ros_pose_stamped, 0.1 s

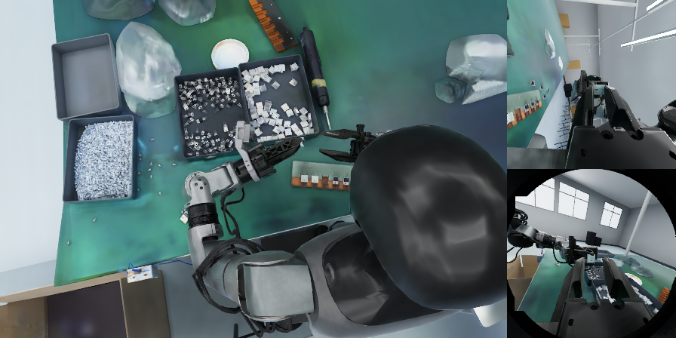R 220 -14 179, 28 94 19, 93 -32 18, 26. L 234 36 165, 22 -93 28, -10 27 96, 15. Camera 38 160 756, 26 -5 -96, -19 -98 0
right_pose: {position: {x: 0.2200, y: -0.0141, z: 0.1790}, orientation: {x: -0.473, y: -0.426, z: -0.660, w: 0.400}}
right_gripper: {position: 0.0258}
left_pose: {position: {x: 0.2335, y: 0.0360, z: 0.1650}, orientation: {x: 0.596, y: 0.056, z: 0.106, w: 0.794}}
left_gripper: {position: 0.0150}

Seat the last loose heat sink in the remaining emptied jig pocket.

right_pose: {position: {x: 0.2201, y: -0.0142, z: 0.1791}, orientation: {x: -0.473, y: -0.426, z: -0.660, w: 0.399}}
right_gripper: {position: 0.0266}
left_pose: {position: {x: 0.2318, y: 0.0287, z: 0.1686}, orientation: {x: 0.587, y: 0.048, z: 0.080, w: 0.805}}
left_gripper: {position: 0.0000}
